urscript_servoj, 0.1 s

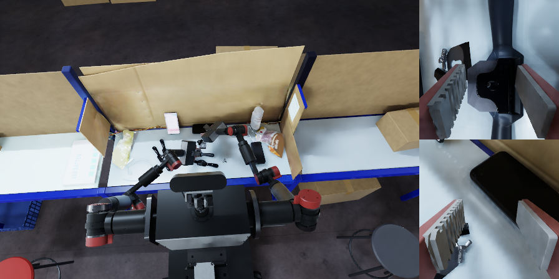R joints 146 -102 -101 -40 25 60 -36, 605 -19 68, 47 49 -74, 73 -68 1, 41. L joints -109 -94 144 -89 -10 65 53, 484 30 30, 39 -49 -78, -83 19 -53, 38. Camera -181 -31 1321, 50 -1 -86, -6 -100 -2
servoj([2.5396, -1.7716, -1.7581, -0.7063, 0.4438, 1.0519, -0.6270]) # right
rq_move(107) # right
servoj([-1.9042, -1.6393, 2.5164, -1.5545, -0.1814, 1.1293, 0.9263]) # left
rq_move(117) # left

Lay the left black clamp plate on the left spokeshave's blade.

rq_move(110) # right
servoj([-1.9098, -1.6351, 2.5197, -1.6116, -0.1805, 1.1855, 0.9100]) # left
rq_move(119) # left
